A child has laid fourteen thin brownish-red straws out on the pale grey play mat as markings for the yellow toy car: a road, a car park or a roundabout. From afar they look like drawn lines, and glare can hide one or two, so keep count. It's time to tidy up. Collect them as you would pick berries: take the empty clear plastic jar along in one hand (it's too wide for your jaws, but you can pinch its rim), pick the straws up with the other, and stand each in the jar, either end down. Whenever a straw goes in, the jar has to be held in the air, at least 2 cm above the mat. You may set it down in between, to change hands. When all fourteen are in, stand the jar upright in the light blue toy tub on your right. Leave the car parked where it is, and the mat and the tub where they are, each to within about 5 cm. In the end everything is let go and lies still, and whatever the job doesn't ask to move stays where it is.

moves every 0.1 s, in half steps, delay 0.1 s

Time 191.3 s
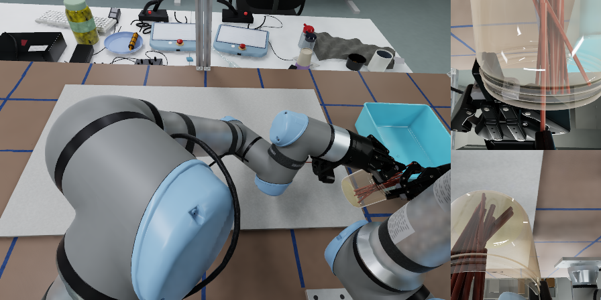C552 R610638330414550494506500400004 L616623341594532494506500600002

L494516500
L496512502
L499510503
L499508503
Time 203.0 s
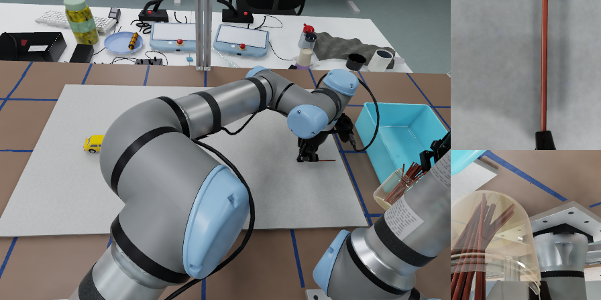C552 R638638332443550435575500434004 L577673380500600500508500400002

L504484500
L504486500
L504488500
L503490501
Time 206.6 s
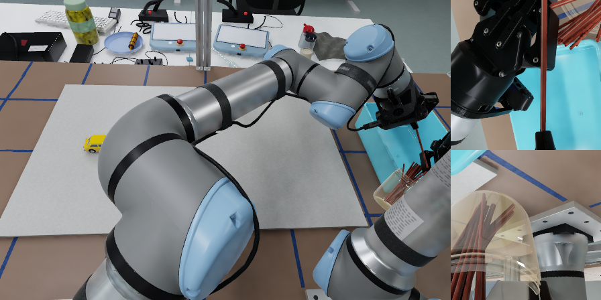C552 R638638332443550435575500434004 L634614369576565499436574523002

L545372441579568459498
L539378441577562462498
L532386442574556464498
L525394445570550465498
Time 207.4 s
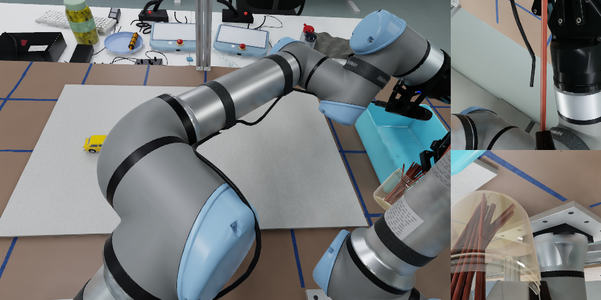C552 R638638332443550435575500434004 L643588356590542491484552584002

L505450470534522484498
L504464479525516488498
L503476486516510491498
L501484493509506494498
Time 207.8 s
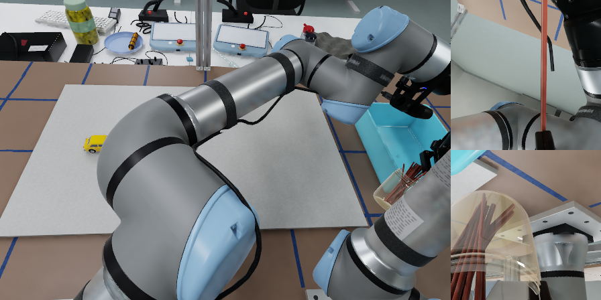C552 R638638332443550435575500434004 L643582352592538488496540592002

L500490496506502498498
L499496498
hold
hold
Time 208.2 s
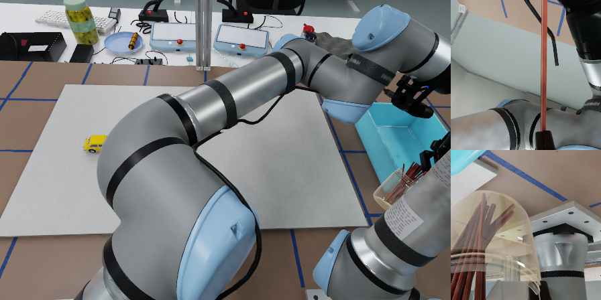C552 R638638332443550435575500434004 L644580351592536487499536593002

hold
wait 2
L500508500
L501530502501500497498
L500560500504500494498
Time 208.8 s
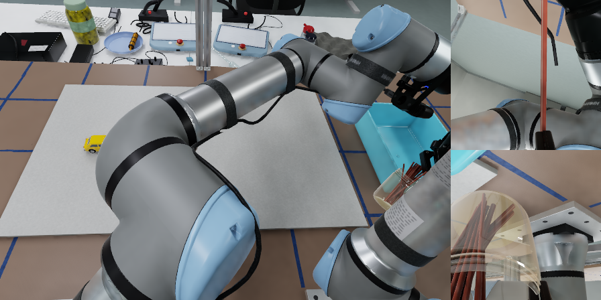C552 R638638332443550435575500434004 L644580351592536488498536593002

L497598499507500491498
L493638494510500487498
L484668487511500485498
L474684478513500484498
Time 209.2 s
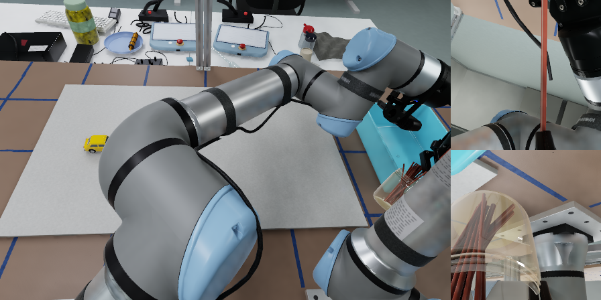C552 R638638332443550435575500434004 L643589351594533489500533594002

L462688470515500483498
L454682462515500483498
L449666458514500486498
L451642459510500487498
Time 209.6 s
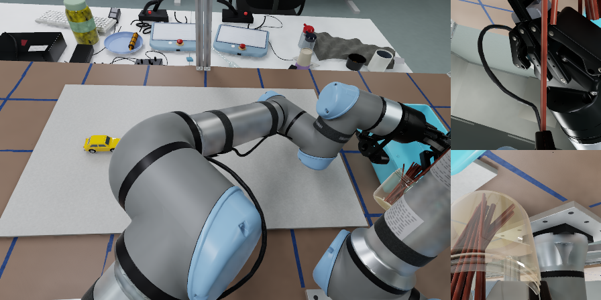C552 R638638332443550435575500434004 L640610348596527491502527596002

L459608467507500491498
L471574477504500494498
L482546488
L491528493
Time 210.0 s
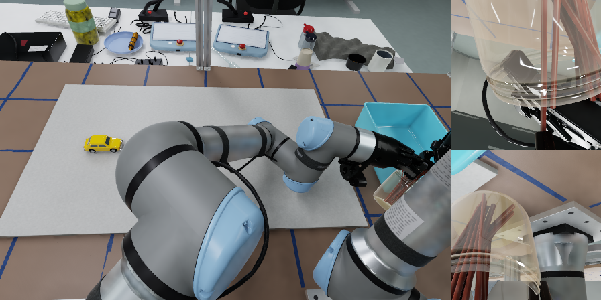C552 R638638332443550435575500434004 L635623343597523492503523597002

L495518498
L498512501
L498510501
L499508503
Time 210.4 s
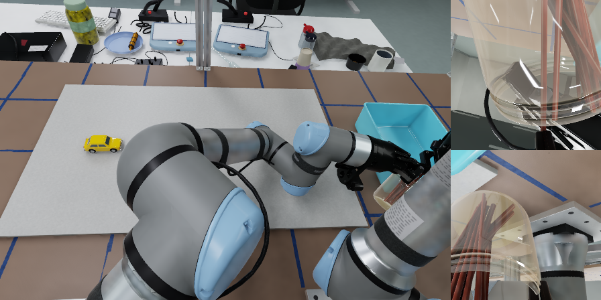C552 R638638332443550435575500434004 L634625342597522492503522597002

L499506503
L501504502
hold
hold
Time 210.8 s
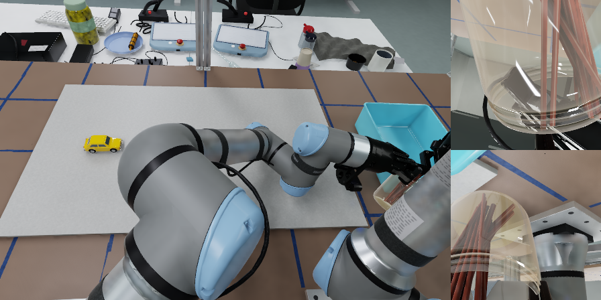C552 R638638332443550435575500434004 L634626343597523492503523597002

hold
L500496500
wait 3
L491490499500500500516
L481484501500500500516
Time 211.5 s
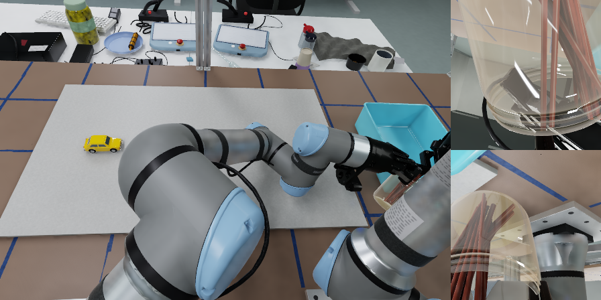C552 R638638332443550435575500434004 L634627343597523492503523597002

L473478502500500500516
L465472504502500499516
L462470502502500499511
L460470503
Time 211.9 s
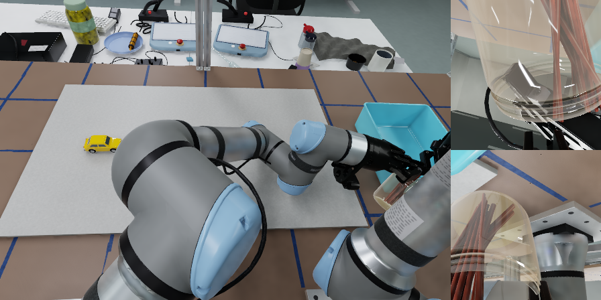C552 R638638332443550435575500434004 L631625343597523492503523597018

L460470503
L460470503
L460470503
L460468503
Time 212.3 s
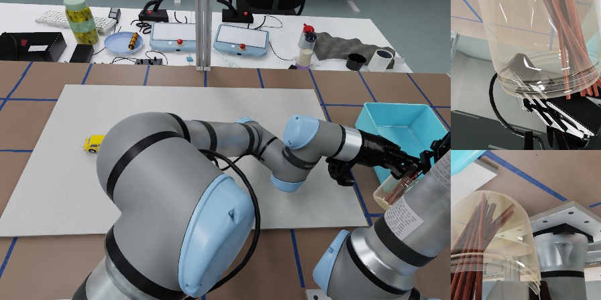C552 R638638332443550435575500434004 L627622343597523492503523597018

L468476502
L479482502
L487488501
L494492500
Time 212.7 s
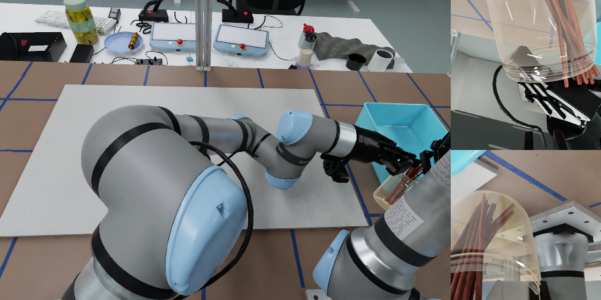C552 R638638332443550435575500434004 L623619344597523492503523597018

L496494500
L497496499
hold
hold
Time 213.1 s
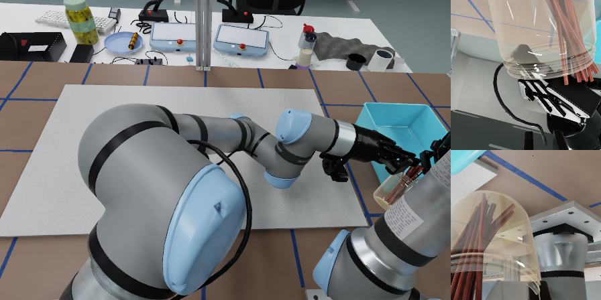C552 R638638332443550435575500434004 L622618344597523492503523597018

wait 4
R499488520502506495496
R501454566505522481496
R500404627510542466496
R494354675514560455496
R486324694518568454496
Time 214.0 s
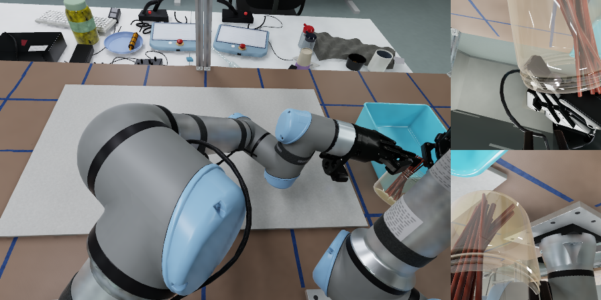C552 R638633339441554440569496428004 L622618344597522492503522597018

R486354652514554466496
R484376621513544473496
R489418574508528484496
R492450544505516491496
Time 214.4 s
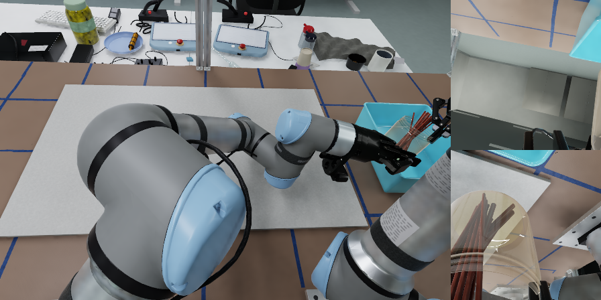C552 R636616359439567458549491413004 L622618344597522492503522597018

R496472523502508495496
R498486512
R499492507
R499496503
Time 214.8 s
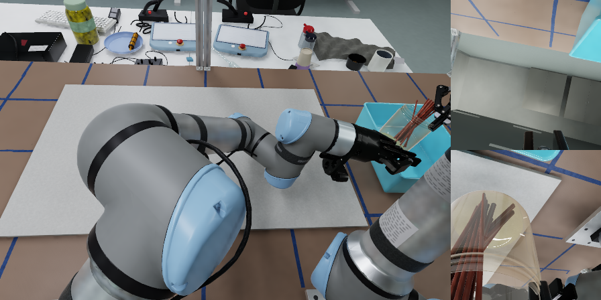C552 R636611363439569462545491411004 L622618344597522492503522597018

hold
hold
hold
R519506520502506495496
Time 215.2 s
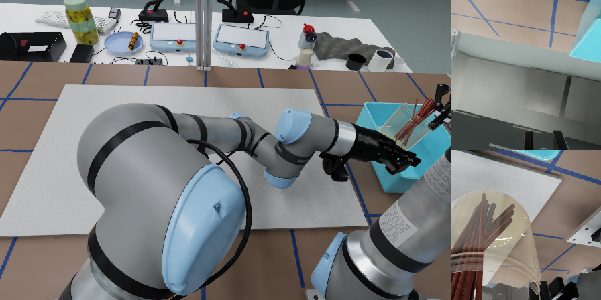C552 R636611363439570463544491411004 L622618344597522492503522597018

R565522571506522483496
R624540635511542468496
R681554690513560458496
R657546663512552465496
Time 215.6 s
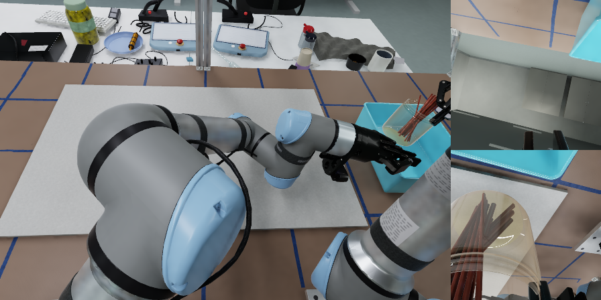C552 R642612371441575469537490407004 L622618344597523492503522597018

R665544666514556466496
R637536634513546473496
R600526598510534481496
R566518562506522489496
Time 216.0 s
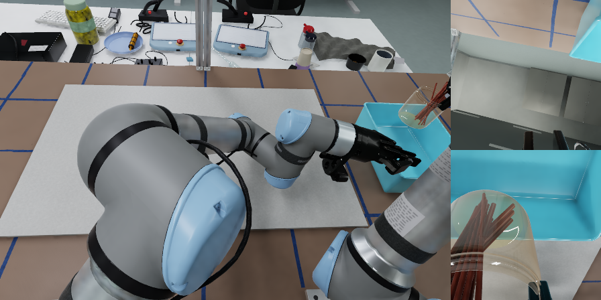C552 R661617391448584486514492401004 L622618344597523492503522597018

R537512532502512495496
R519508516
R509508507
R505506502
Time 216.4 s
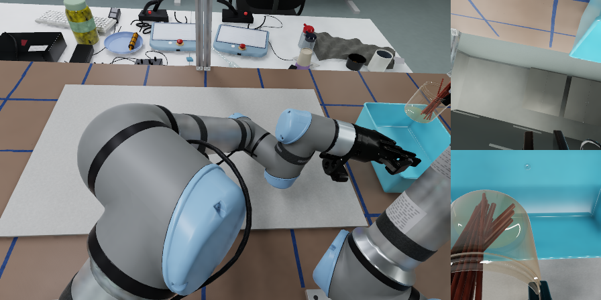C552 R667618396450586491507494400004 L622618344597523492503522597018

R504506500
R502504499
hold
hold
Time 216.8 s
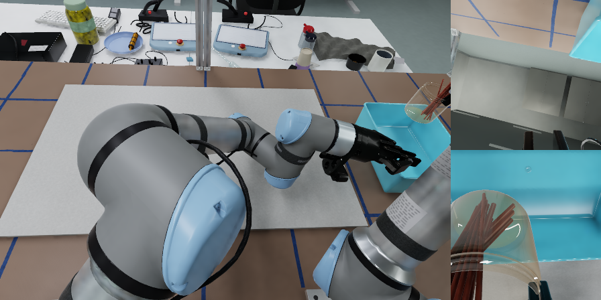C552 R668619397450586491506493400004 L622618344597523492503522597018

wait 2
R501522502
R504576505
R507646506
R504706505
R497730499
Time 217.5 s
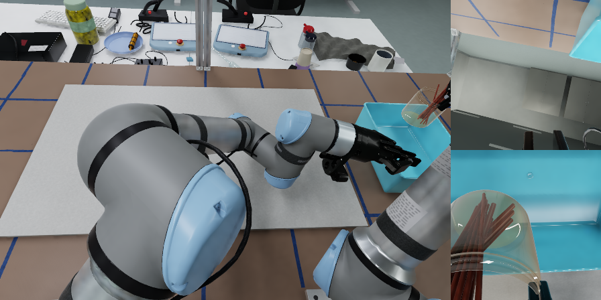C552 R668627397450586491506493400004 L622618344597523492503522597018

R491704495
R491646493
R491590495
R494548496
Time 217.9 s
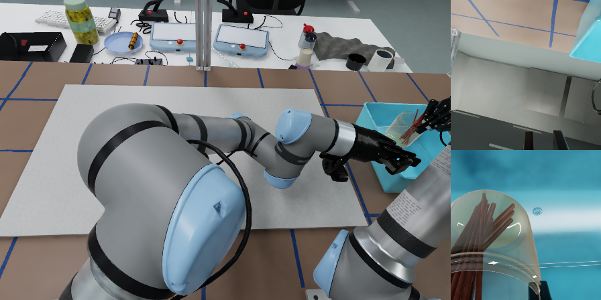C552 R668650397450586491506493400004 L622618344597523492503522597018

R495524498
R497508499
R498500501
hold
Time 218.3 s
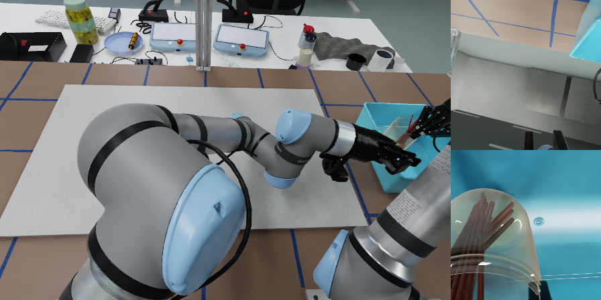C552 R667656396450586491506493400004 L622618344597523492503522597018

hold
hold
R502496499
R502496499
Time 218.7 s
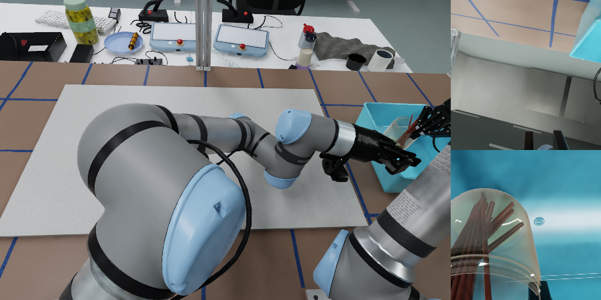C552 R667656396450586491506494400004 L622618344597523492503522597018

R502496499
R502496499
R503496501
R503496501
R503496501500500500519
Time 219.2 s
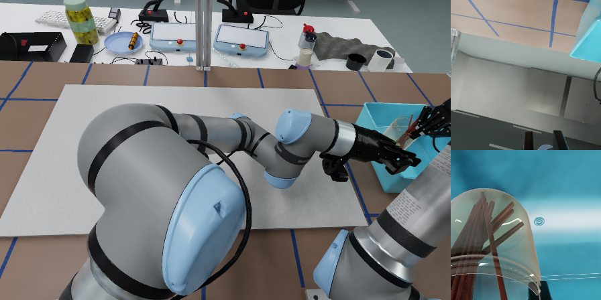C552 R667656396450586491506494400004 L622618344597523492503522597018

R503496501500500500518
R503484501500500500518
R502472499500500500519
R502456499500500500513
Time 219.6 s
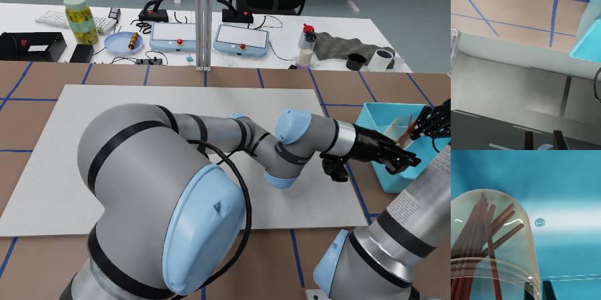C552 R667657397450586492506494400010 L622618344597523492503522597018

R503444501
R503436503
R503434501
R503432501
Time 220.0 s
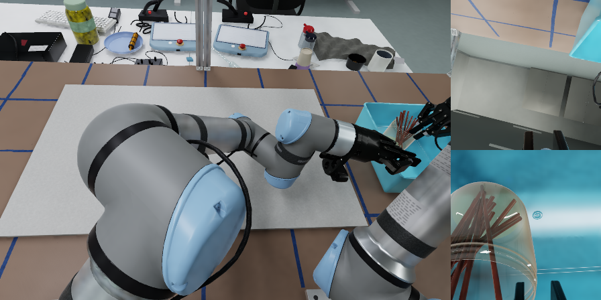C552 R667653396450586491506493400022 L622618344597523492503522597018

R503442501
R504442500
R504442500
R504438500
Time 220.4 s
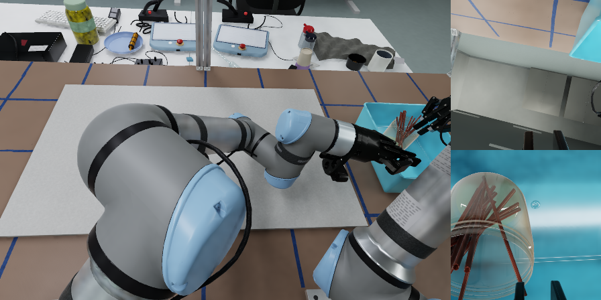C552 R667648396450586491506493400022 L622618344597523492503522597018

R504436500
R504434500
R503432501
R503432501
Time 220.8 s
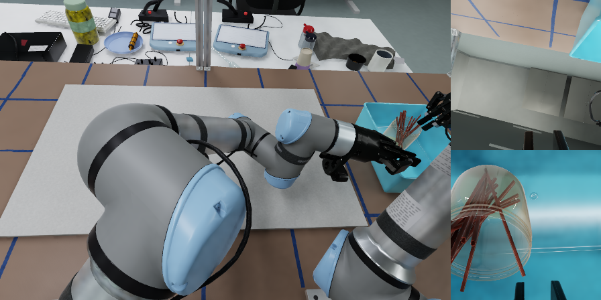C552 R667643396450586491506493400022 L622618344597523492503522597018

R503442501
R502454499
R502466499
R502474499
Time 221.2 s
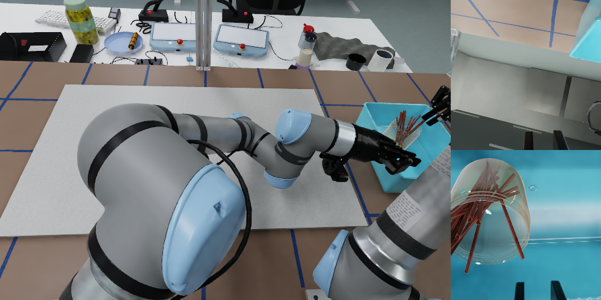C552 R667638397450586491506493400022 L622618344597523492503522597018

R502478499
R504480498
R504482498
R502486499
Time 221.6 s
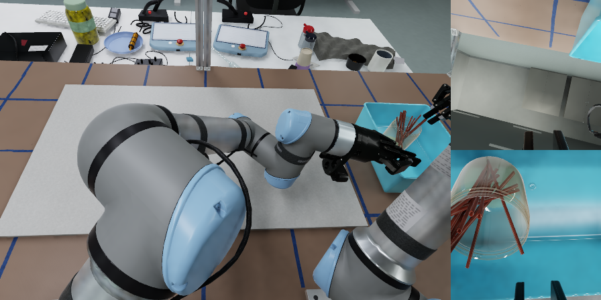C552 R667636397450586491506493400022 L622618344597523492503522597018

R502492499
hold
hold
R500504500
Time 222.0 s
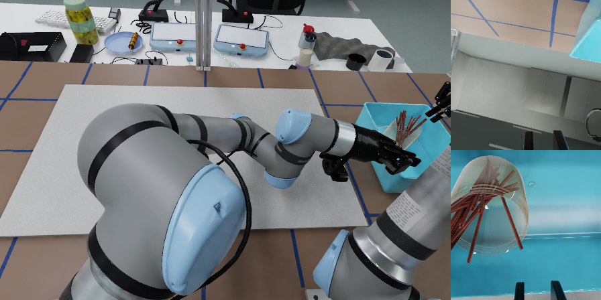C552 R668634396450586492506494400022 L622618344597523492503522597018

R500504500
R500504500
R500504500
R500504500
R498504501
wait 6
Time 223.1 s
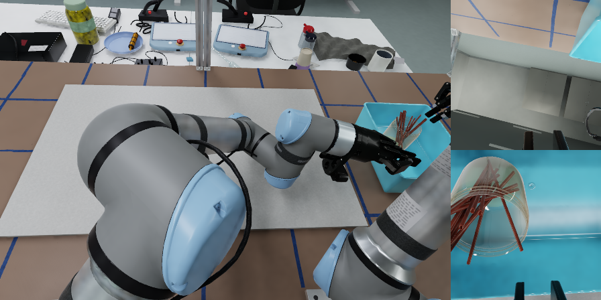C552 R668634396450586492506494400022 L622618344597523492503522597018

hold
hold
hold
hold
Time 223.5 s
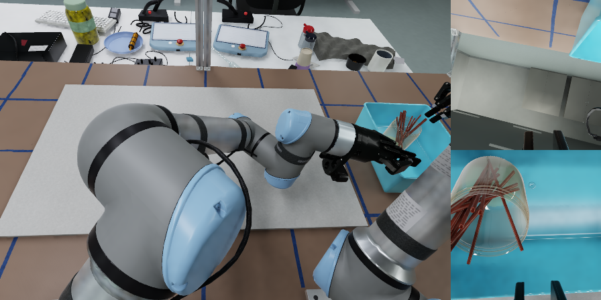C552 R667634397450586492506494400022 L622618344597523492503522597018

hold
hold
hold
hold
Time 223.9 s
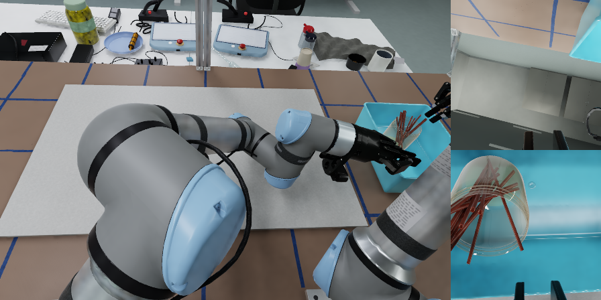C552 R667634396450586492506494400022 L622618344597523492503522597018

hold
hold
hold
hold
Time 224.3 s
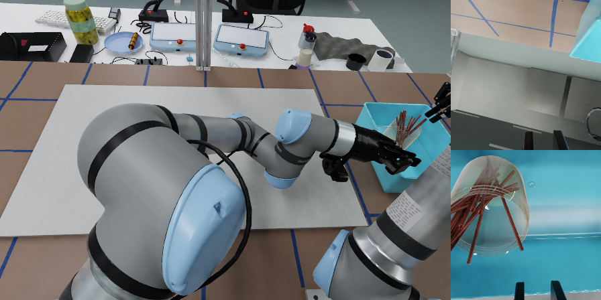C552 R667634396450586492506494400022 L622618344597523492503522597018

done
